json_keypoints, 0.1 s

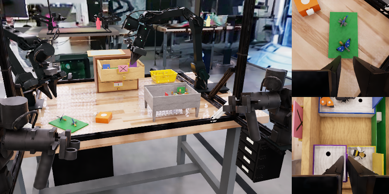R 26 -64 193, 0 37 -93, 100 -1 0, 3. L -157 327 113, -35 -30 -89, -65 76 0, 18. Camera -1255 228 503, 90 -26 -36, -27 -96 0
{"right": {"points": [25.8, -108.3, 304.6, 14.7, -63.5, 193.2, 37.5, -63.8, 193.2]}, "left": {"points": [-114.7, 363.0, 219.6, -169.3, 342.0, 113.1, -144.5, 312.9, 113.0]}}

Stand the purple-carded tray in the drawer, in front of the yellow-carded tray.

{"right": {"points": [26.2, -108.0, 299.7, 16.2, -63.4, 188.4, 36.2, -63.6, 188.3]}, "left": {"points": [-115.1, 363.3, 219.4, -169.3, 341.8, 112.8, -144.9, 313.3, 112.8]}}
